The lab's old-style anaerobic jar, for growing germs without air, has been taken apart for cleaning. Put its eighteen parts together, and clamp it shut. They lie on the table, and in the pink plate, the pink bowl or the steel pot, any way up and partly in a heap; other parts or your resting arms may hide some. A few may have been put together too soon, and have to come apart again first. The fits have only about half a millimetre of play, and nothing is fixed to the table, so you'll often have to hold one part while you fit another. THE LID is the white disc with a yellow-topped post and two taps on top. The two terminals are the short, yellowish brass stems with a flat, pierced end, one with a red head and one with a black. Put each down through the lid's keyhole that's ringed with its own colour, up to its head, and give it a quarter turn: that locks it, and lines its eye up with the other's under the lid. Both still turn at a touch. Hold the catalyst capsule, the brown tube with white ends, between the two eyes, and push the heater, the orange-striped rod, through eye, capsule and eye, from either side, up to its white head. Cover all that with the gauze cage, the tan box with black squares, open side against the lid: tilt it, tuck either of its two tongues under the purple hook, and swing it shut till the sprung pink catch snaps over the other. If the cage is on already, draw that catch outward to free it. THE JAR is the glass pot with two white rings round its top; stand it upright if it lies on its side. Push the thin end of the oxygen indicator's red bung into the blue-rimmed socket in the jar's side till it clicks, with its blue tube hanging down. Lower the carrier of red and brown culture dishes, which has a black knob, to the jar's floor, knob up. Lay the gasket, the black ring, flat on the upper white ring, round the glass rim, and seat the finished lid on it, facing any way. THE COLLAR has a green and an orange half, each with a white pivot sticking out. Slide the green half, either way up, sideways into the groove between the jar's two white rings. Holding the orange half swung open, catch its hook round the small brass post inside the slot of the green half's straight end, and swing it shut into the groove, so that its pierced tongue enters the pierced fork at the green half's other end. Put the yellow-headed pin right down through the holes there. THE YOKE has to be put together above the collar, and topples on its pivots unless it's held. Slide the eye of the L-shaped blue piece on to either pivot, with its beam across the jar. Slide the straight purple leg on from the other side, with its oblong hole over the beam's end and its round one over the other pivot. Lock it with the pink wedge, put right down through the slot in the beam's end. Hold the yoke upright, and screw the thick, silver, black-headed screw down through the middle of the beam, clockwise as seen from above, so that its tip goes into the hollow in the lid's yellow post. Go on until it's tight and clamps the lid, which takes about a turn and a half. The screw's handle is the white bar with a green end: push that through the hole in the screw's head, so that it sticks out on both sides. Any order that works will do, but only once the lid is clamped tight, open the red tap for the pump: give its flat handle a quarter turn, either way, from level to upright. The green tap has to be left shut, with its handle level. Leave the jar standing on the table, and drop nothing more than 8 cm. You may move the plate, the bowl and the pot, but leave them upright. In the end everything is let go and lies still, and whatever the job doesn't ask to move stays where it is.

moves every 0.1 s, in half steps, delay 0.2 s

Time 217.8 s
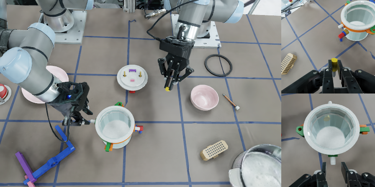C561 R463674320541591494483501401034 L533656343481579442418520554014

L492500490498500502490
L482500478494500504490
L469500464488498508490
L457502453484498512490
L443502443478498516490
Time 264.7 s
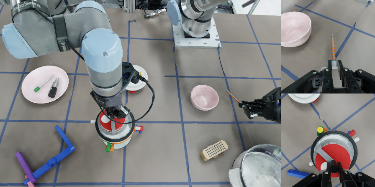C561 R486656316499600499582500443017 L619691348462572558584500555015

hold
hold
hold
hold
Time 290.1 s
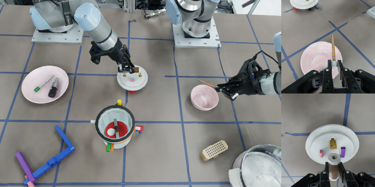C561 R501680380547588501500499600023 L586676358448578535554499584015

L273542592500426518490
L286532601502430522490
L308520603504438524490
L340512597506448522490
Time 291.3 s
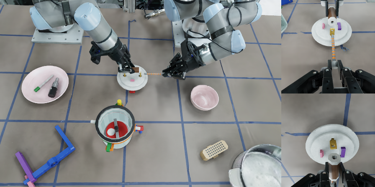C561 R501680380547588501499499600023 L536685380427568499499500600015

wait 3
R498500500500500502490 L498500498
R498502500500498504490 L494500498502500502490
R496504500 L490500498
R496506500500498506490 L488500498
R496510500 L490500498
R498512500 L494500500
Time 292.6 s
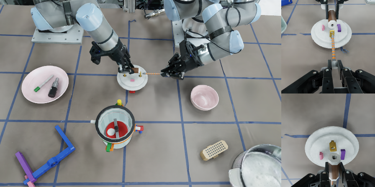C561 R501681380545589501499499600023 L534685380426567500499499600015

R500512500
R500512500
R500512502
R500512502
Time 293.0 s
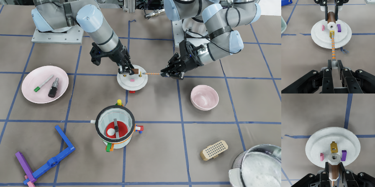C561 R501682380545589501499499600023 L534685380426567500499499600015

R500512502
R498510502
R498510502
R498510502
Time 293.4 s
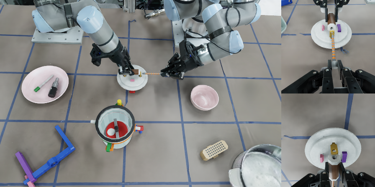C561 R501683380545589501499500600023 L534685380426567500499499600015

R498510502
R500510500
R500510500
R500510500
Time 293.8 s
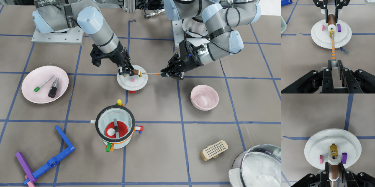C561 R501684380545589501498499600023 L534685380426567500499499600015

R498510500
R498510502
R498510502
R498510502
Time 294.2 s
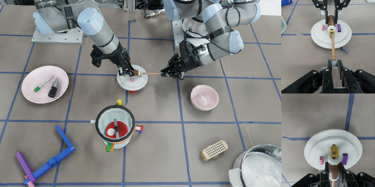C561 R501685380545589501498500600023 L534685380426567500499499600015

R498508500
R500506500
R500504500
hold
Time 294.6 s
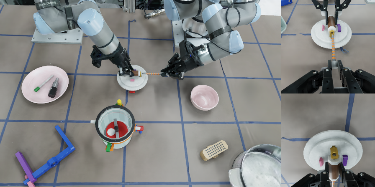C561 R501686380545589501498499600023 L534685380426567500499499600015

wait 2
R498502500 L498498500
R498504502
L496498498
L494498500
L490498498
L490498498
L488500498
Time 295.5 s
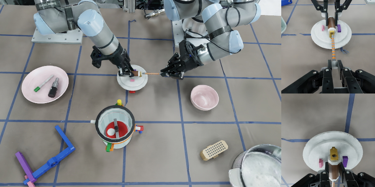C561 R501686380545589501499499600023 L534685380426568500499499600015

L488500498
L488500498
L488500500
L486500500
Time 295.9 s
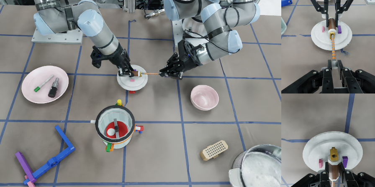C561 R501686380545589501499499600023 L532684380426568500499500600015

L486500500
L484502500
L480502500
L474502500
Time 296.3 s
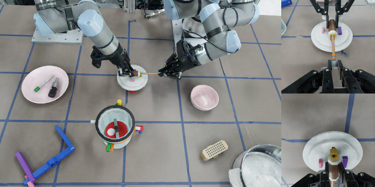C561 R501686380545589501499499600023 L531684380426568500499500600015

L470500500
L474500500
L472500500
L472500500
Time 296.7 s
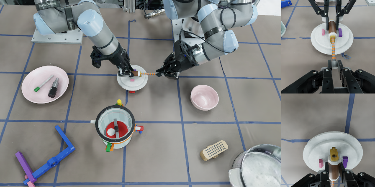C561 R501686380545589501499499600023 L528684380426568500499500600015

L472500500
L478500500
L480500500
L480502500
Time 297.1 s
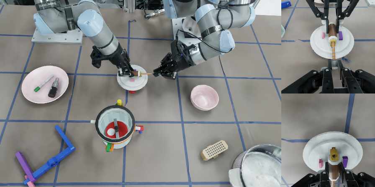C561 R501686380545589501499499600023 L525684380426568500499500600015

L480502500
L480502500
L482500502
L482500502
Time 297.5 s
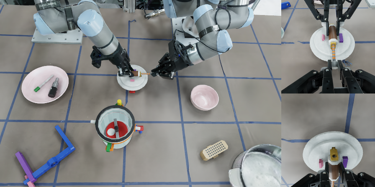C561 R501686380545589501499499600023 L523684380426568500499500600015

L484500502
L484500502
L486500500
L486500500
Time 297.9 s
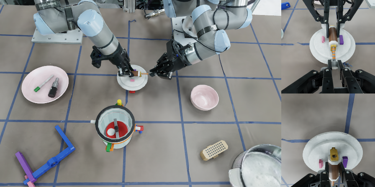C561 R501686380545590501499499600023 L521685380427568500499500600015

L488500500
L488500500
L488500500
L490500500
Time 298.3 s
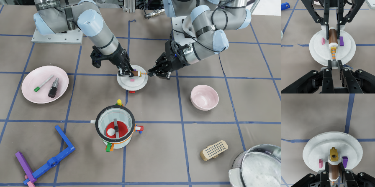C561 R501686380545590501499499600023 L520685380426568500499499600015

L490500500
L490500500
L490500500
L490500500
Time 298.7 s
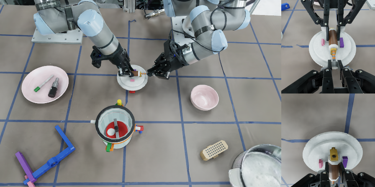C561 R501686380545589501499499600023 L519685380426568500499499600015

L490500500
L492500500
L492500500
L494500500
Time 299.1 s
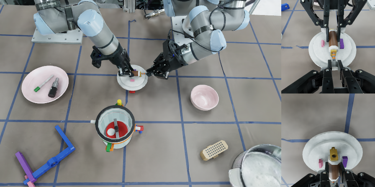C561 R501686380545589501499499600023 L518685380426568500499499600015

L496500500
hold
hold
hold
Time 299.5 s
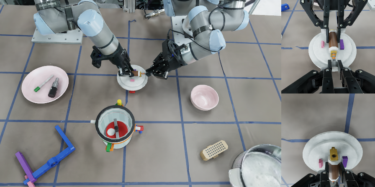C561 R501686380545589501499499600023 L517685380426568500499499600015

R500498498 L498500500
L496500500
L494500500
L494500500
L492500500
L490500500
L488500500
L488500500
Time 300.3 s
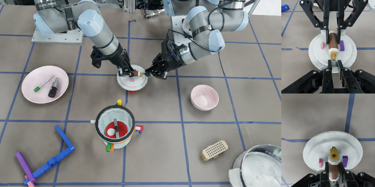C561 R501686380545589501499499600023 L516684380426567500499499600015

L490502500
L492502500
L492502500
L494502500
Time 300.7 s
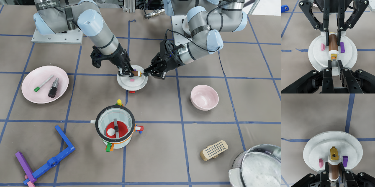C561 R501686380545589501499499600023 L515684380426567500499499600015

L494500500
L494500500
L494500500
L494500500
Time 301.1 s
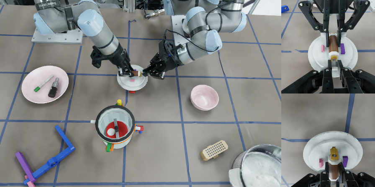C561 R501686380545589501499499600023 L514685380426567500499499600015

L492500500
L492500500
L492500500
L494500500
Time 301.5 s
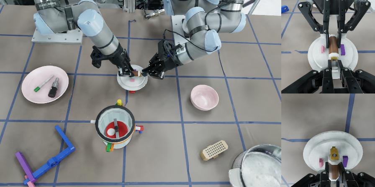C561 R501686380545589501499499600023 L513685380426567500499499600015

L494502500
L494502500
L494502500
L494500500
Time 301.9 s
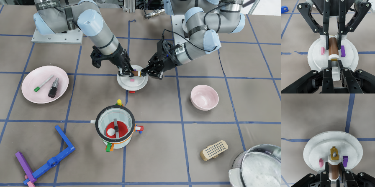C561 R501686380545589501499499600023 L512685380426567500499499600015

L496500502
hold
hold
hold
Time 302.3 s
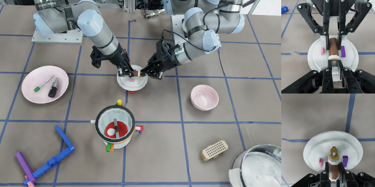C561 R501686379545590501499499600023 L511685379426567499499500600015

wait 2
R502500502500500500514 L498500502500498500515
R502500502500500500510 L500500502500498500515
R502500502500500500510 L498500502500498500515
R502500502500500500510 L500500502500500500515
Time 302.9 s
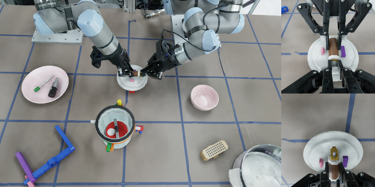C561 R501686379544590501499499600023 L511685379426568499499500600015

R502500502500500500510 L500500502500500500508
hold
R494490502 L508494500
R488480502 L516486500
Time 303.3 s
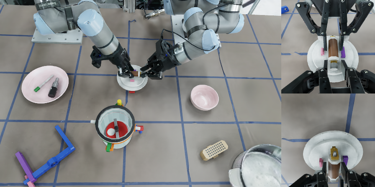C561 R501686380545589501499500600033 L511685380426567499498499600030

R484472500 L524480500
R480464500 L528476500
R478460500 L532472499
R478460498 L532472497
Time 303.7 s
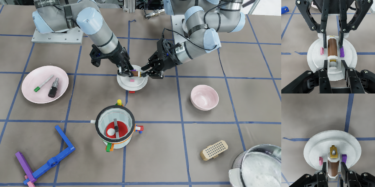C561 R500684380545590501499500600033 L512683380426567499498499600030

R484468498 L524478498
R488478496 L516486498
R494486498 L510492498
R496492498 L506496498
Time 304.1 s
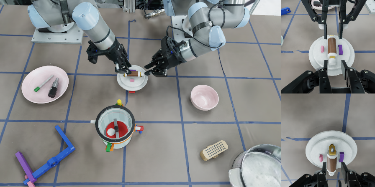C561 R498680380544590501499499600033 L516680380426567499498499600030

R498496498 L504498498
R498498496
hold
hold
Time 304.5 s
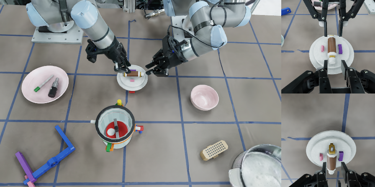C561 R497679380545590501499499600033 L517680380426567499498499600030

hold
hold
hold
hold
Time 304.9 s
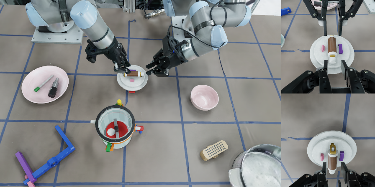C561 R497678380545589501499500600033 L517680380426567499498499600030

hold
R500502502502502500500
R498502500504506500500
R496502498510514500500
R494504494516522500500
R492506492524532500500
R490506488532540499500
R486508486538550501500
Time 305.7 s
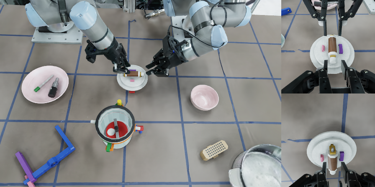C561 R497679379545589502504496600033 L517680380426567499498500600030

R484508484546558501500
R480508482552566503500
R478508480558572503500
R478506478562578505500
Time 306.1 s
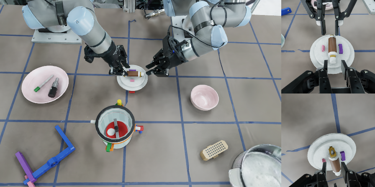C561 R495680378545589507523481596033 L517680380426567499498500600030

R476506476566584507500
R474504474570588509500
R472502472574590511500
R472500472576594513500
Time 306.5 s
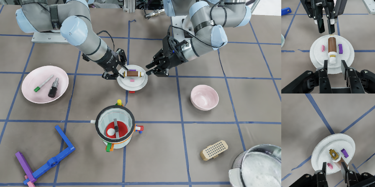C561 R493681375547587514551460576033 L517680380426567499498499600030

R470498472578594513500
R470498472580596515500
R470496470582594515500
R470494470582594517500
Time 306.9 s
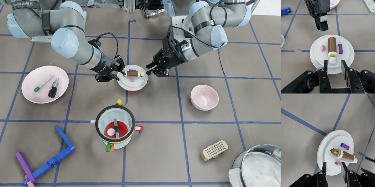C561 R489681372550583522575445536033 L517680380426567499498499600030

R470492470582590519500
R470490470580588519500
R470488470580584519500
R472486470576580519500
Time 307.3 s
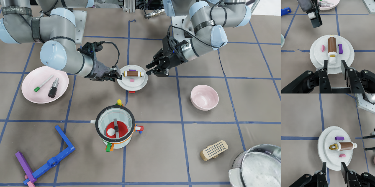C561 R485680369555578530583447485033 L517680380426567499498499600030

R472486472574574519500
R474486472570568517500
R476486474564562517500
R478488476558556515500
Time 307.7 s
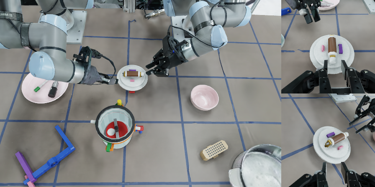C561 R482679365560572534575465444033 L517680380426567499498499600030

R480488478552548513500
R484490482544540511500
R486492486536532509500
R490494490526524506500
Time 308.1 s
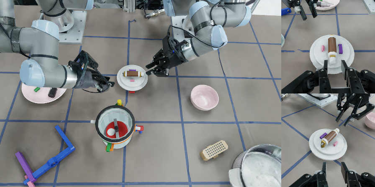C561 R479678362564567537560486421033 L517680380426567499498499600030

R494496494516516504500
R496498496508508502500
hold
hold
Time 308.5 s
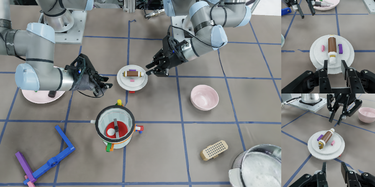C561 R478677361567564538551498414033 L517680380426567499498499600030

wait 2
L508500486500498498500
L531500445500494494500
L566502385502486488500
L613504318504478482500
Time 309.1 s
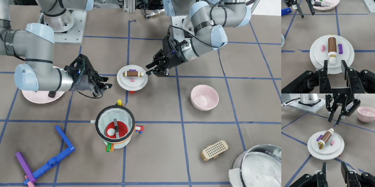C561 R478677361567564538550499413033 L517680379426568499498499600030

L662508261506468476500
L641508300504472480500
L676514273506468476500
L635512334504476482500
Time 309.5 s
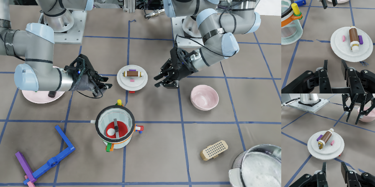C561 R478677361567564538550499413033 L528680361431572494490499600030

L675518305506470478500
L711524287506464476500
L677520327506470480500
L703524319506466478500
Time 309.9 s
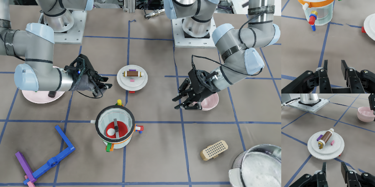C561 R478677361567564538550499413033 L547681337439578488478499598030

L707526333506466478500
L664522371504474484500
L656522385504476484500
L623518416504482488500
